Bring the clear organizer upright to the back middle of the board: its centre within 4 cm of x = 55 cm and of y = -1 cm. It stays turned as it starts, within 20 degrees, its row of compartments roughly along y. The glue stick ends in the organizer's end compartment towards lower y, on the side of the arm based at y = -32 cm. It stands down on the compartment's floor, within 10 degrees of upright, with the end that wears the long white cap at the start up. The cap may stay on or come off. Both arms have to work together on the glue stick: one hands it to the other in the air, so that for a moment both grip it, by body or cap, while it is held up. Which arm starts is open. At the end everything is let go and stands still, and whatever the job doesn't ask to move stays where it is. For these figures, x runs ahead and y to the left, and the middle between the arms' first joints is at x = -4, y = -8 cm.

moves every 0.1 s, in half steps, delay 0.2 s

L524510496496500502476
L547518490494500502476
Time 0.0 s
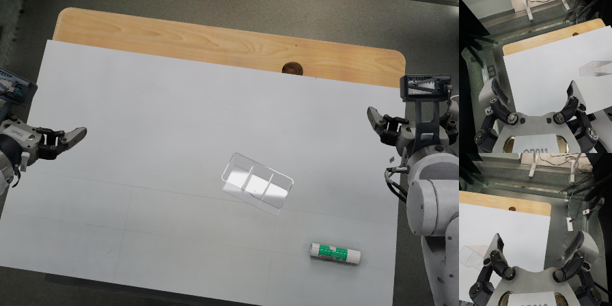C574 R575731337502556583600497500127e593740225 L427723334534559573591500458126e383730226

L589532481487504507460e485476535
L615544477481504510474e485466561
L628552472477506514461
L634554470475508514474
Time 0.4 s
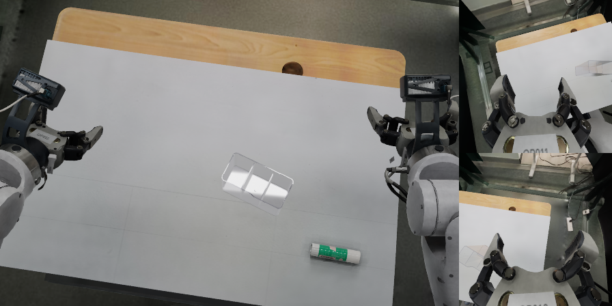C574 R575731337502556583600497500127e593740225 L441730331531566568591499459081e384728233

L636552471475508514460e549482611
L636552473475506512473e553464616
L629556476475506514479
L629560476475506516492
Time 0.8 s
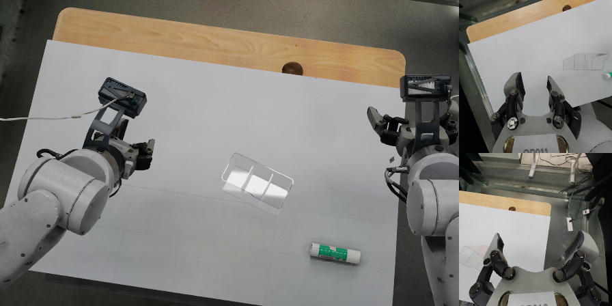C574 R575731337502556583600497500127e593740225 L467741326526580554591499458033e391723253

L621564477477504514500e580450596
L613568479481504514500
L579562486489504509500
L551554488494502504500e544498519
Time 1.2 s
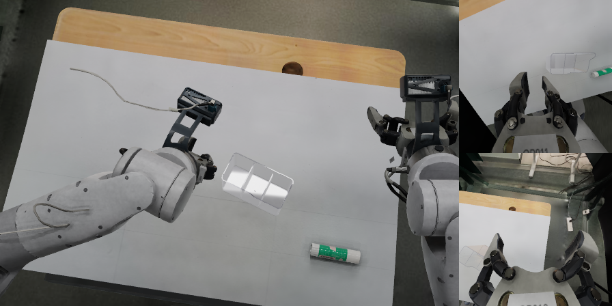C574 R575731337502556583600497500127e593740225 L491754321520590539590499456026e404716270

L520530496e515490511
L506510500
hold
hold
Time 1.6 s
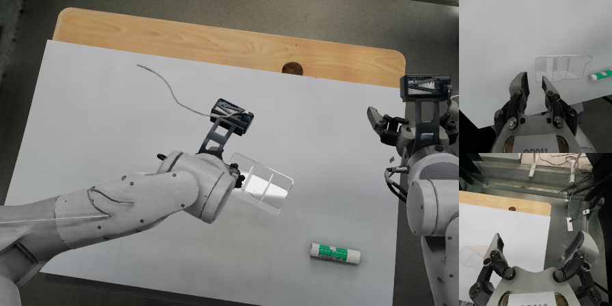C574 R575731337502556583600497500127e593740225 L497761320518591537589500455026e412716274

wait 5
L505518508
L511536517
L507554510
L500560500e501512492
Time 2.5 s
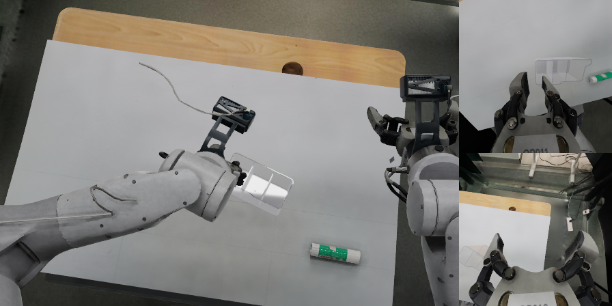C574 R575731337502556583600497500127e593740225 L499764322519591537589500455026e412716274

L498548496e498506494
L492532499
L494516500500500502474
L496508498500500502474
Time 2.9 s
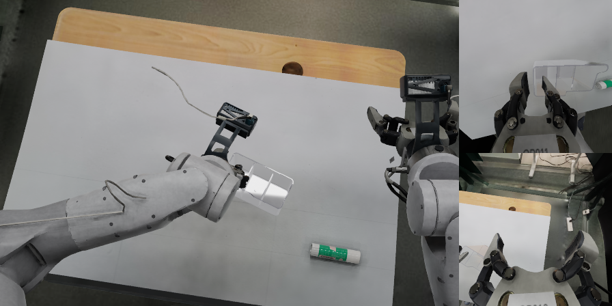C574 R575731337502556583600497500127e593740225 L500772322519591537589500455026e413718273

L498502500500500500486
hold
L498490500
L498478500
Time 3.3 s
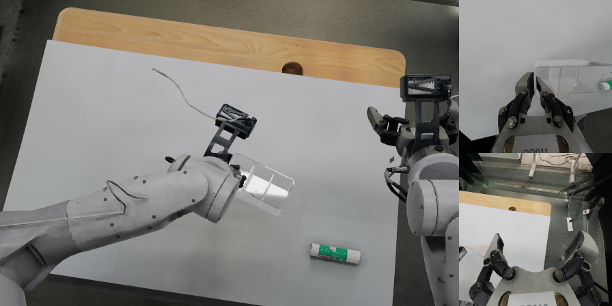C574 R575731337502556583600497500127e593740225 L499773322518591537589500455002e413718273

L498464502e495472516
L500456504e494466521
L498458506
L500464502
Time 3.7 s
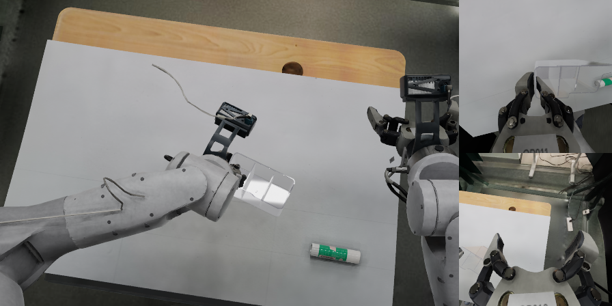C574 R575731337502556583600497500127e593740225 L499768322518591536589500455002e413716274

L498480500
L498492502
hold
hold
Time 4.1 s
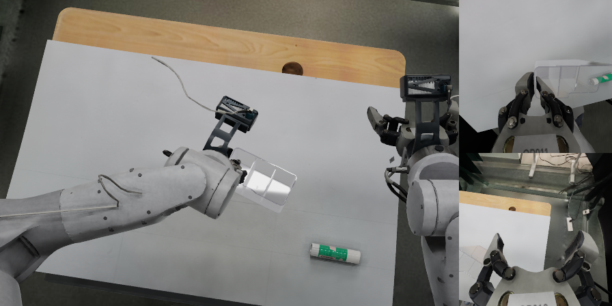C574 R575731337502556583600497500127e593740225 L499764322518591536589500454002e412713276

hold
R493510483496490496484 L490494523
R483522463491482493484 L481490544
R475540434485466487473 L466484583
R463552415479452484482e564464441 L456482608
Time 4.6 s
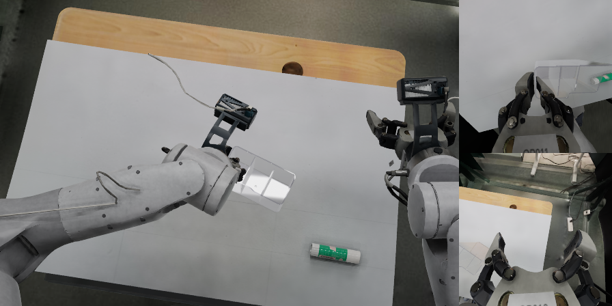C574 R573733334498559581600495507113e596738222 L498763325519592536589500454002e412712276

R467556410474448478473e574446446 L447484624e501464518
R471556414474444474482 L448488626e512462521
R467554416474442478473 L447510620
R470554418474444478482e539450485 L454534608
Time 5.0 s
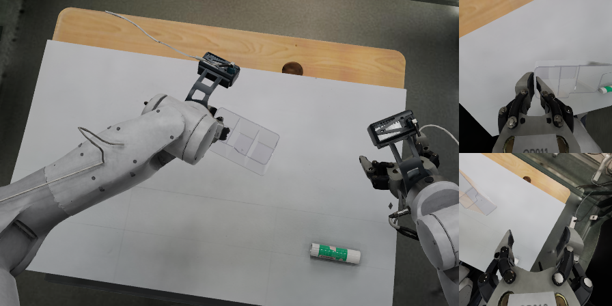C574 R565744317478573565588486545081e606732214 L489761347519591536588500453002e413708279

R468556420474444478476e538446497 L471554566
R470556422474442476485 L485558535
R468560422472442478491 L497546508
R468564422474444478500 L498534500
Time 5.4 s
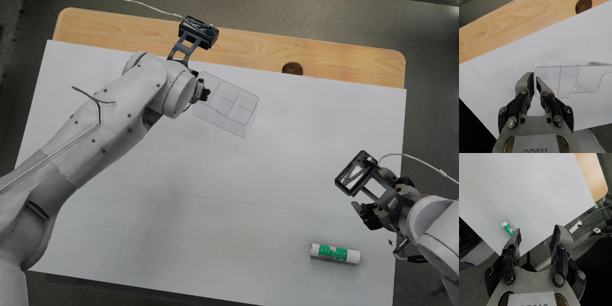C574 R558755300469587538559487579052e612724212 L483769363519591537589500455002e418707280

R464574423474446480500e512466525 L502516500500500502525
R468582422474448480500e510464531 L502508500500500502525
R478572448485468487500 L502502500500500500518
R486558471494486494500
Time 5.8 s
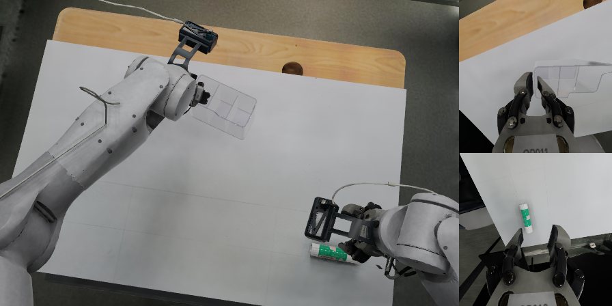C574 R551769285473596509522497597051e613721216 L483773363518591536589500455023e419708280

R493530487
R495512492e504490504
Re504488506
R504500500
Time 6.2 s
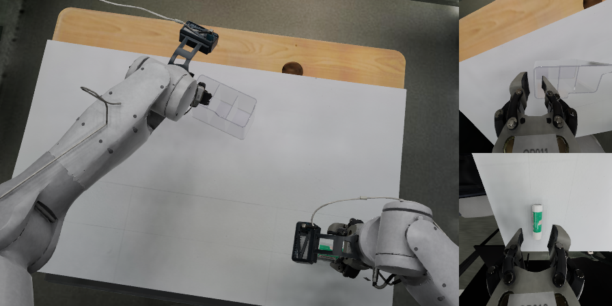C574 R549776281474596505516499599051e613720218 L482773363518591536589500455025e419708280

hold
hold
hold
hold
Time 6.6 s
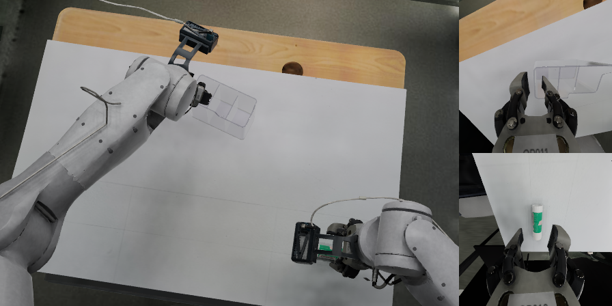C574 R550776281475597505516499599051e613719218 L482773363518591536589500455025e419708280

R498516502 L500474500
R494532502 L500448500
R492548499498496500500 L519418481496504502500
R490554499e497498510 L537404457492510503500
R494548498e501490512 L565410429484520505506
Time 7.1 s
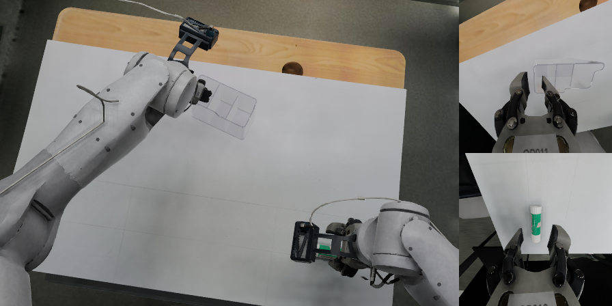C574 R549781282475597506516498599051e613720218 L483766361517592534589500455025e419705281

R502538498 L573426410479524508506
R502526500 L585436401475528510510
R498520498 L584440399473530510507e556430524
R498512498500498500461 L581442403475528510510e556400522
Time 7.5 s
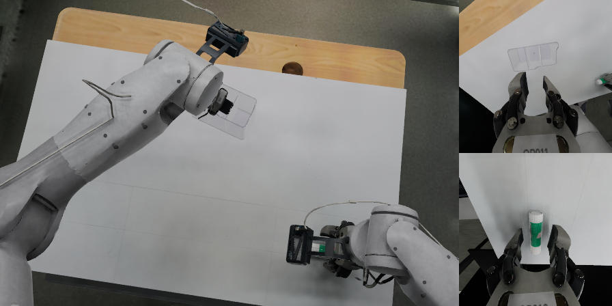C574 R549789282475597505515499599051e612720219 L497751343516597517581497441033e424696285

R498506498500498500461e505488508 L567444413479526514506
R498502498500500500473e505484510 L549458434487518511506
R504502500500500498488 L536470453493512509500
R502502500500500498488 L514486477496504504500
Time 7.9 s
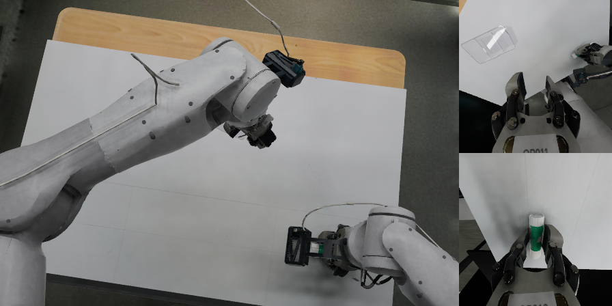C574 R548790282474597505515499599025e612720220 L513740324513599497570489429042e434682288

R502502500500500500488 L502496494
L496500502
L498500500
hold
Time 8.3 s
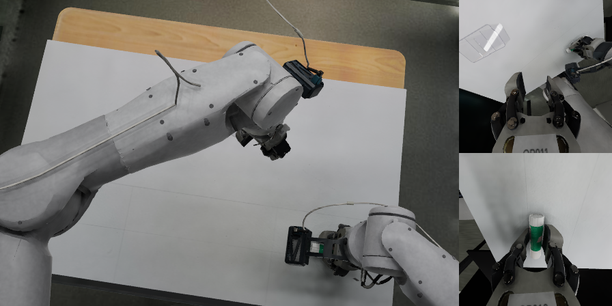C574 R548790282474597505515499599025e613719220 L515739321511599496568489428044e438677288

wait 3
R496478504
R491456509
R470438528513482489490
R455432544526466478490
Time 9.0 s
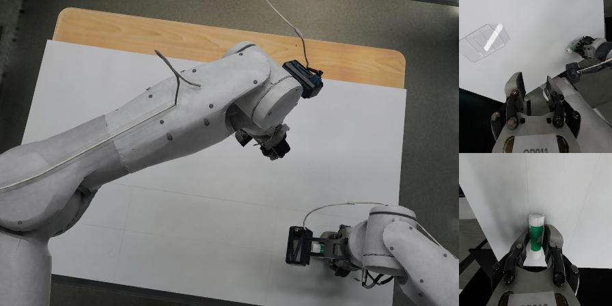C574 R548788282475597503515501599025e612718223 L515739321511599496568489428044e438677288

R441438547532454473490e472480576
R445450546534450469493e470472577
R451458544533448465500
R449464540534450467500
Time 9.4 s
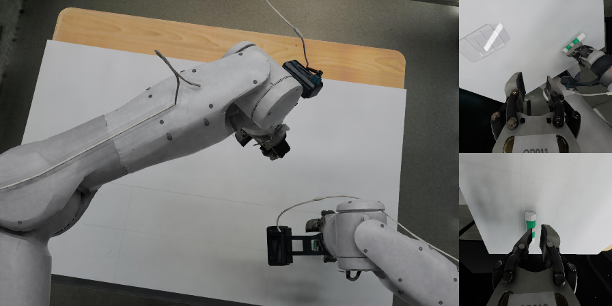C574 R540777291492598519486480597014e608716233 L515739321511599496569489428044e438677288

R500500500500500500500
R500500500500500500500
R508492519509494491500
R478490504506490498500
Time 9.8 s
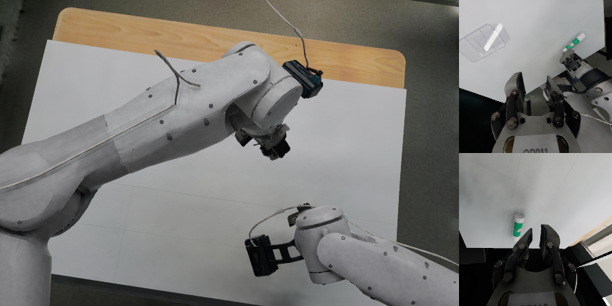C574 R539774295501596528470474592014e604715240 L515739321511599496569489428044e438677288

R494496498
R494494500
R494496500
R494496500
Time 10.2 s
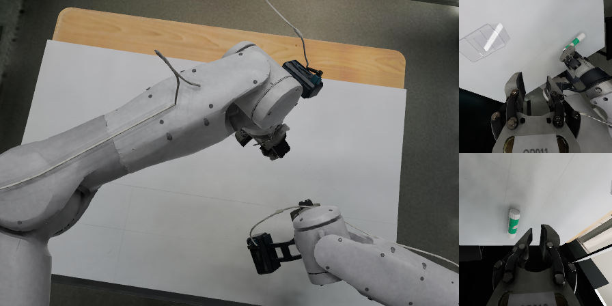C574 R537773296501595530466472590014e603715240 L515739321511599496569489428044e438677288

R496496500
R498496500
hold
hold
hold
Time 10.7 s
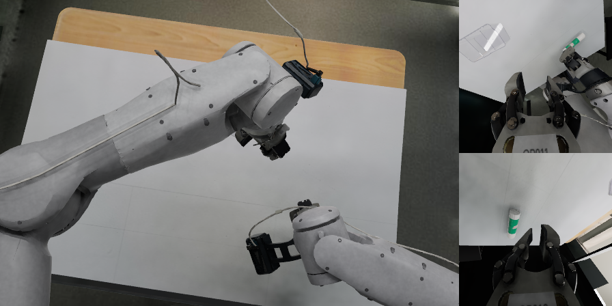C574 R536773296501595530466472590014e603715240 L515739321511599496569489428044e438677288

hold
R500500500500500500537
R500498500500500500537
R506508494491508509526e512472501
R513516485483516515507e522464494
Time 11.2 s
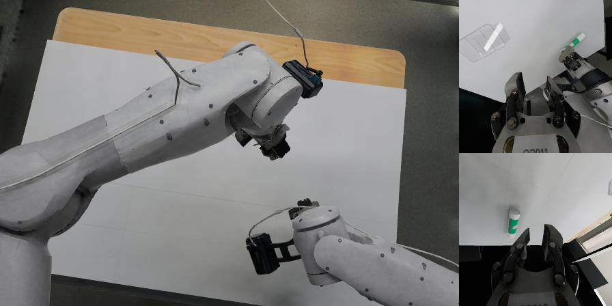C574 R536773296501595530466472590043e604714240 L515739321511599496569489428044e438677288

R531526484474528522500
R530532476462534533500
R536542477464536533500
R538550475468532529500e527492460
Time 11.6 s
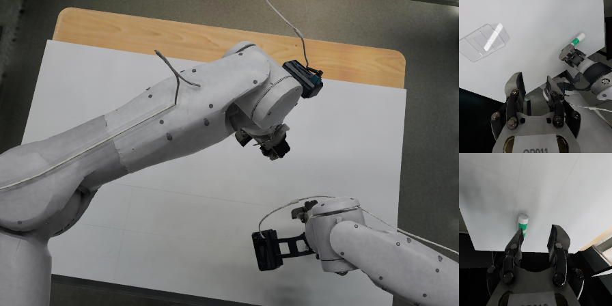C574 R538777291486598512485486598050e608710237 L515739321511599496569489428044e438677288

R532550475481518516500e518496473
R529546484494506502500
R511536487
R507528489
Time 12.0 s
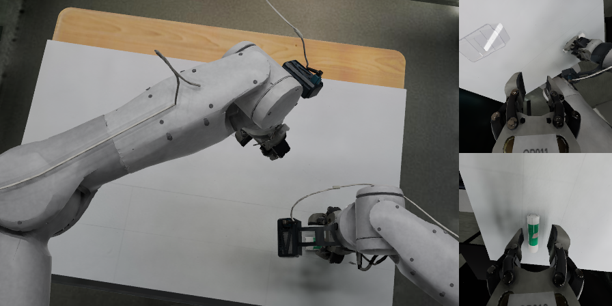C574 R544786287474596502500497600050e611710231 L515739321511599496569489428044e438677288

R506516496498500498463
R504510496498500498463
R502506498500500500474
R500504498500500500489
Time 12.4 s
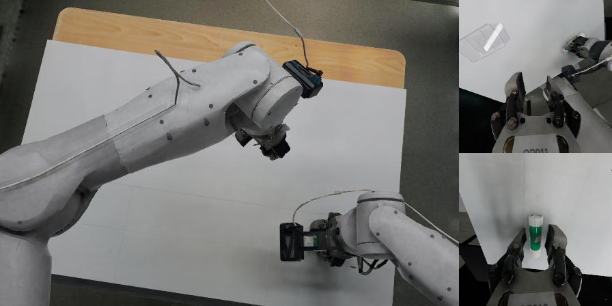C574 R545789286474597502500498600025e612711230 L515739321511599496569489428044e438677288

R502504496498500500489
R502504496498500500489
R502504496
R502504498
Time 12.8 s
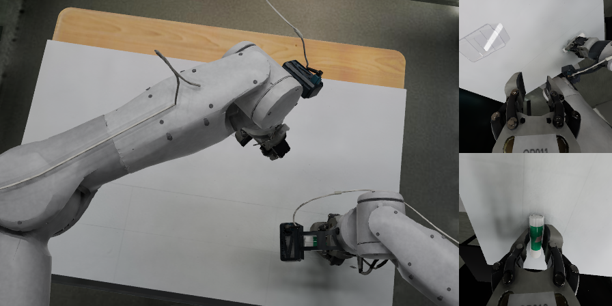C574 R545789286474597502500498600025e612711230 L515739321511599496569489428044e438677288

R502504498
R502504498
R502504498
R502504498
R502504498
R502504498
R502504498
R496480502
R490454507
R470434528517482487490
R457430545534462473490
R443438545540450469490
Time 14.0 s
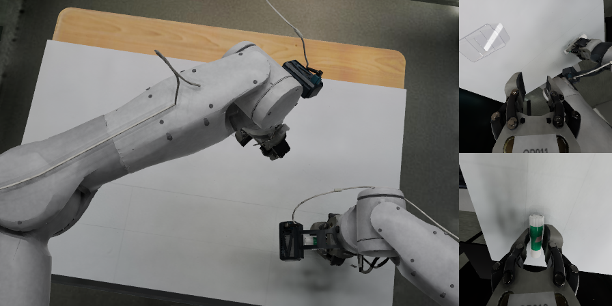C574 R544783288479598503497496600025e610710233 L515739321511599496569489428044e438677288

R447450542540448467490
R447460538540448467490e461460563
R449464538540448467490e459452561
R455468538541448463490
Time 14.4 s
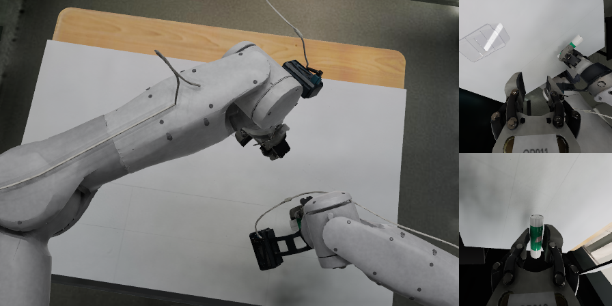C574 R533773297496596527459474588025e603707244 L515739321511599496569489428044e438677288

R455470538541450463490
R448474534539448465490e451468546
R449474538537448465490e451458544
R449474540537450463490
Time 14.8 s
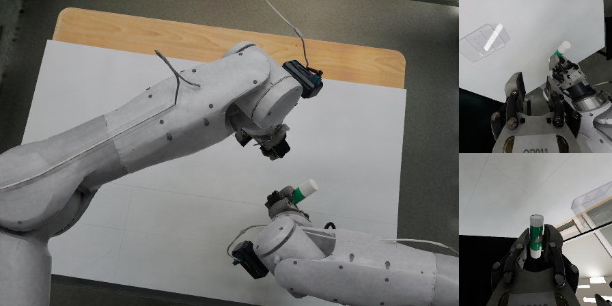C574 R523767306505583555425467557025e594701254 L515739321511599496569489428044e438677288

R447476542537452465490
R455482536530464474490e450458532
R466488529521474480490e452446530
R484488521513486487490
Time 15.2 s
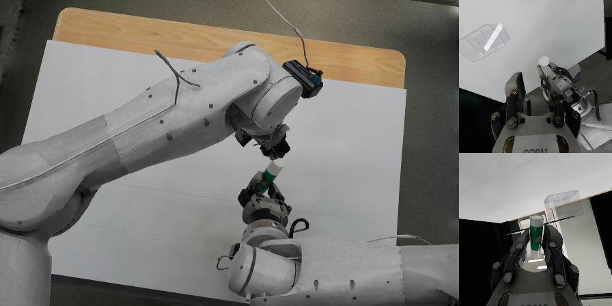C574 R513762313501566575405477522025e585695261 L515739321511599496569489428044e438677288

R499494510504496496490
R500496502
R502494504
R500496502
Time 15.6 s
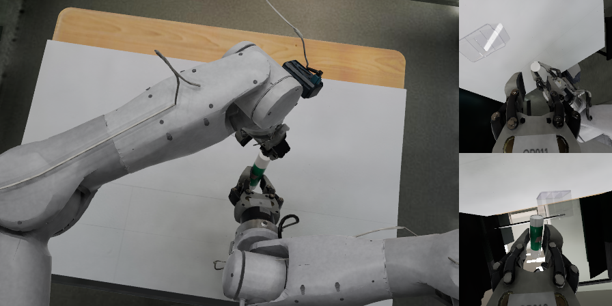C574 R510761315500562578403481515025e581690264 L515739321511599496569489428044e438677288

hold
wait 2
L500520500498502502500
L500540498
L502554494498500504500
